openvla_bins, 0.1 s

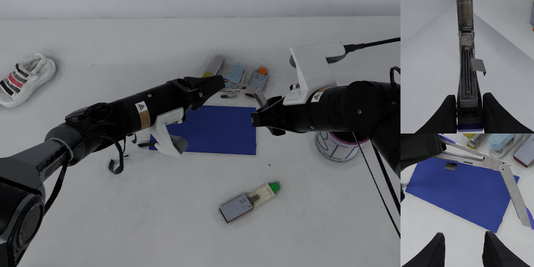R 110 -28 785, -43 1 90, 89 -16 42, 26. L 21 -84 856, 86 -35 38, -42 -4 91, 18. Camera 868, 0 -44 -90

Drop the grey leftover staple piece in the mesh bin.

128 130 130 134 128 118 73 128 128 128 150 118 139 9
